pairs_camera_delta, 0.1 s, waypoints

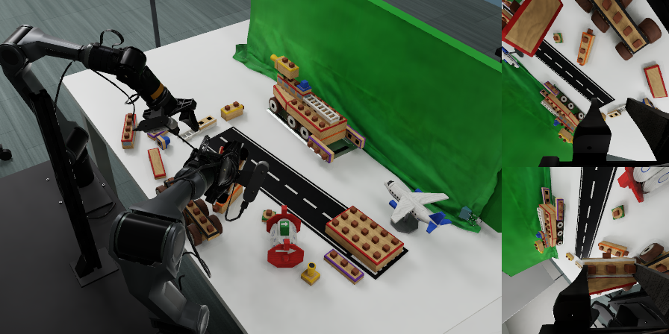R -44 16 1204, 17 7 98, -43 90 1, 77. L -163 -96 1324, 46 56 69, -87 14 46, 52. Camera 994, 0 -74 -67

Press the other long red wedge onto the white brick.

R: position x=+0 y=+0 z=+0 rotation rx=-0.2 ry=+0.3 rz=-0.6 grip=-42 | L: position x=-25 y=+4 z=+33 rotation rx=-2.8 ry=-15.7 rz=-3.1 grip=+1
